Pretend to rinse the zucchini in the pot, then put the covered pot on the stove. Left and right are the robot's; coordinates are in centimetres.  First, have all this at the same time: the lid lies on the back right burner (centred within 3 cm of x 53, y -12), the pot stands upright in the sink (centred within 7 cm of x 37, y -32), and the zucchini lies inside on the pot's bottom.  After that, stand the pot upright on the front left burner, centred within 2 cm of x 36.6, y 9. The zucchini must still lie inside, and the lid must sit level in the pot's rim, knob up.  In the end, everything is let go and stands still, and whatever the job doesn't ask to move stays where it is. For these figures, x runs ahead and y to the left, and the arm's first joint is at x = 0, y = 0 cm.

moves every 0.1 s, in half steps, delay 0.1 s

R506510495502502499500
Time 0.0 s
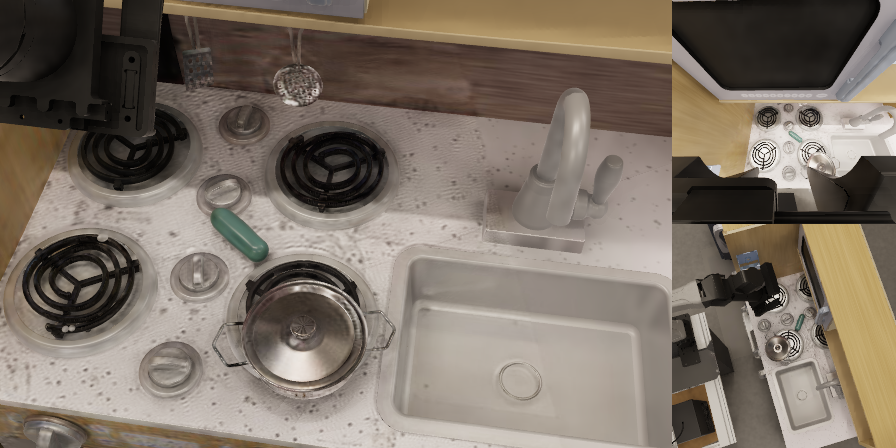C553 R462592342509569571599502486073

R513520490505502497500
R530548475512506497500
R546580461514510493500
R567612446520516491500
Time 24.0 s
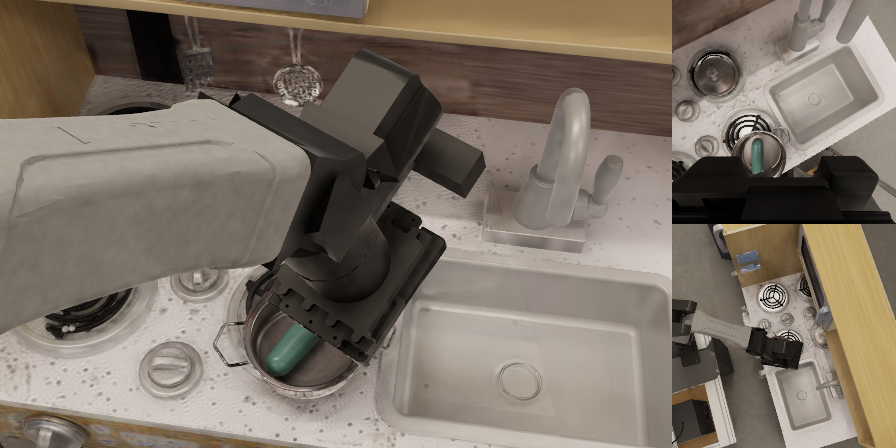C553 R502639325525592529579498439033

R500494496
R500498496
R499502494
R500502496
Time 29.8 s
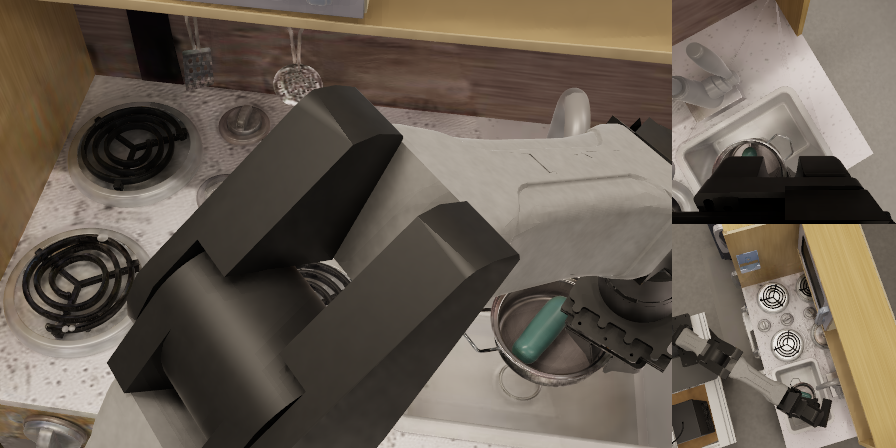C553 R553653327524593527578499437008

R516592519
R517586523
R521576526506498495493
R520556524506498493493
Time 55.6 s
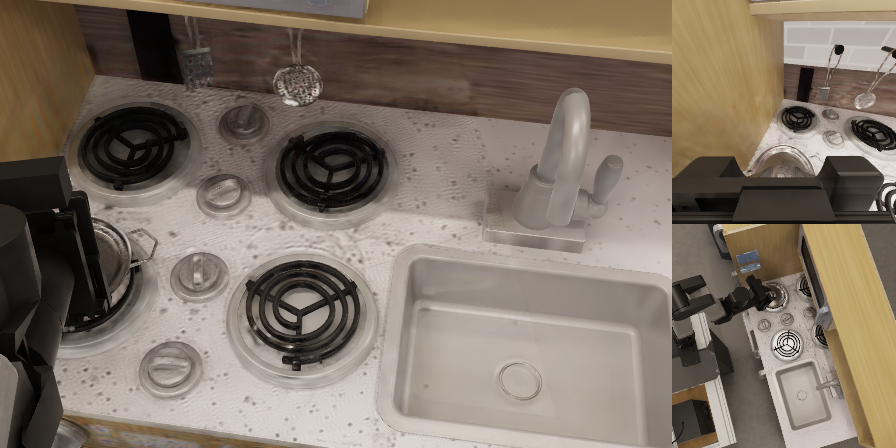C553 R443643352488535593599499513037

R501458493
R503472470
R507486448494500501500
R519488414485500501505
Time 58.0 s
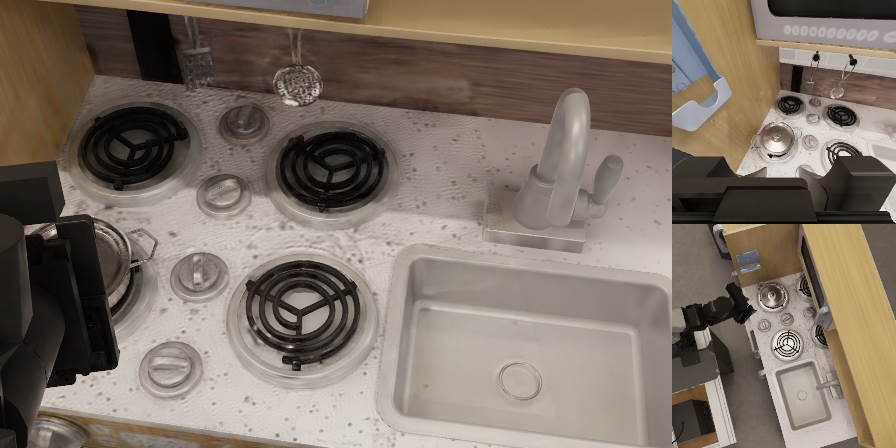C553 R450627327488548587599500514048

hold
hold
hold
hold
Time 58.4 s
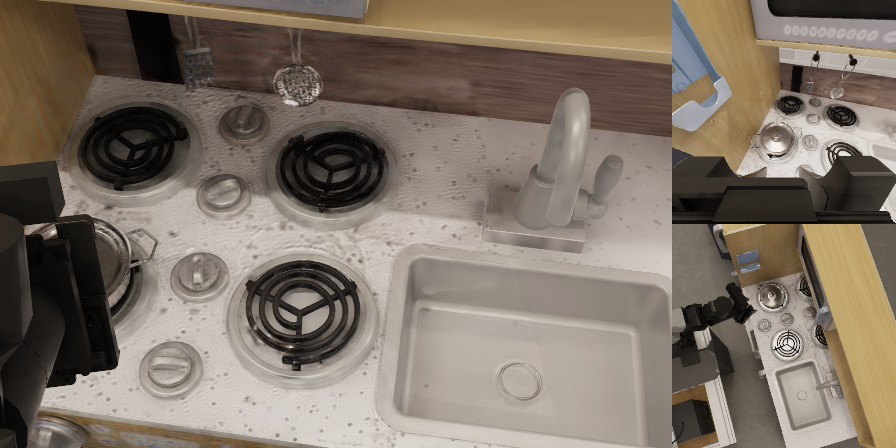C553 R450627327488548587599500514048

hold
hold
hold
hold
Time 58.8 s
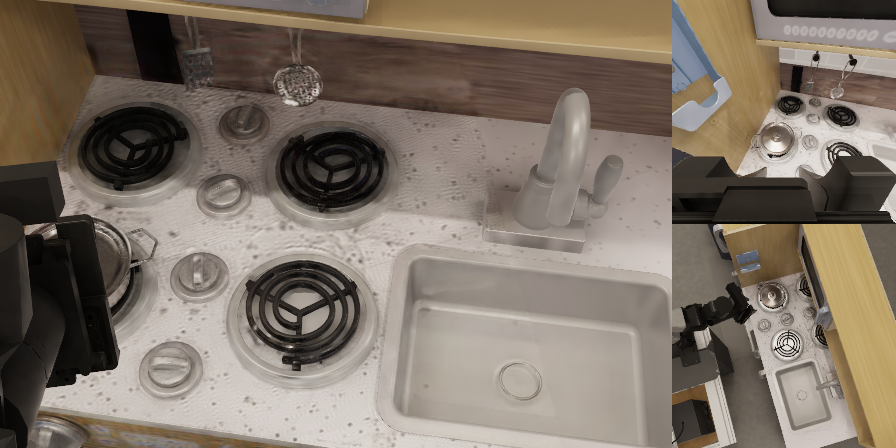C553 R450627327488548587599500514048

hold
hold
hold
hold
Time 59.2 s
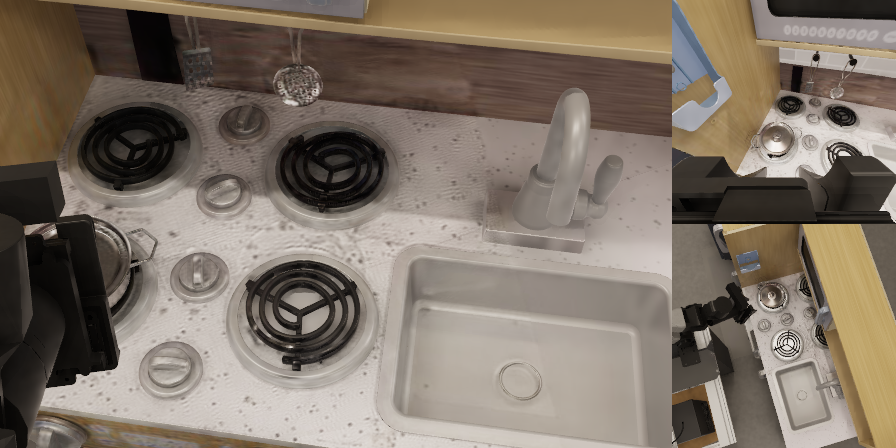C553 R450627327488548587599500514048

done
